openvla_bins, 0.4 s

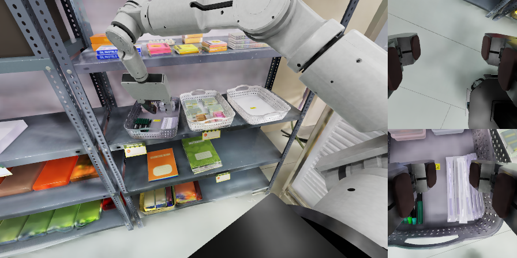R -162 -92 838, 5 29 95, 100 7 -7, 60. L -605 439 446, -13 61 78, 83 -37 42, 102. Base. Head -33 38. Camera 545, -1 -79 -61

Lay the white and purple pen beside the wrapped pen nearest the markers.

157 111 107 132 116 113 158 128 128 128 128 128 128 255 128 128 128 128 128
